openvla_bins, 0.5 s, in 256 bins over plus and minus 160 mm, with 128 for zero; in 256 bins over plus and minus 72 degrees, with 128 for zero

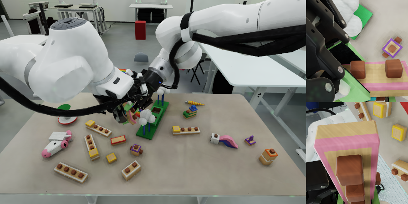R -83 32 585, -56 80 -19, 43 48 77, 32. L -108 53 584, 18 60 78, 31 72 -62, 43. Camera 584, 2 -79 -61

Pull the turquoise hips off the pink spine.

138 122 126 128 128 128 0 118 134 129 128 127 128 9
